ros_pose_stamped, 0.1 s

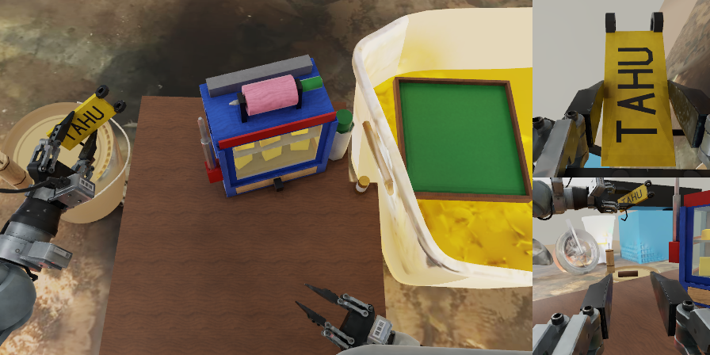R 231 15 139, 48 87 14, 87 -48 0, 33. L 475 401 284, 98 -22 0, -10 -45 -89, 50. Camera 94 79 969, 40 1 -92, 4 -100 0
right_pose: {position: {x: 0.2309, y: 0.0148, z: 0.1395}, orientation: {x: -0.564, y: -0.333, z: -0.652, w: 0.383}}
right_gripper: {position: 0.0334}
left_pose: {position: {x: 0.4752, y: 0.4012, z: 0.2840}, orientation: {x: -0.559, y: 0.433, z: -0.641, w: 0.299}}
left_gripper: {position: 0.0499}

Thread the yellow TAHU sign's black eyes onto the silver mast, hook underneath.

right_pose: {position: {x: 0.2309, y: 0.0148, z: 0.1396}, orientation: {x: -0.564, y: -0.333, z: -0.652, w: 0.383}}
right_gripper: {position: 0.0340}
left_pose: {position: {x: 0.4659, y: 0.3656, z: 0.3240}, orientation: {x: -0.478, y: 0.505, z: -0.647, w: 0.313}}
left_gripper: {position: 0.0089}
